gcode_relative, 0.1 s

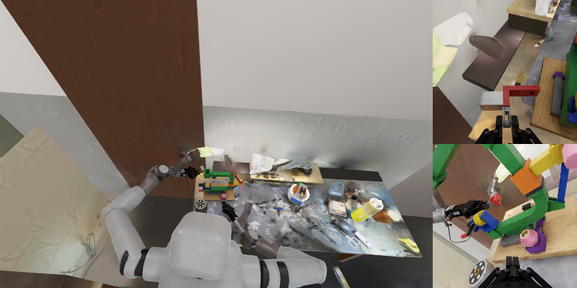R 400 -67 59, 80 59 -14, 35 -64 -68, 0. L 584 114 89, 38 -78 -50, -90 -44 1, 12. Camera -102 -39 1193, 65 4 -76, 8 -100 2

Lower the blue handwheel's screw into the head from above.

T1 G91 G1 X-8.1 Y-6.6 Z11.9
T2 G91 G1 X0.0 Y0.0 Z0.0 A0.0 B0.0 C0.0 S0.0
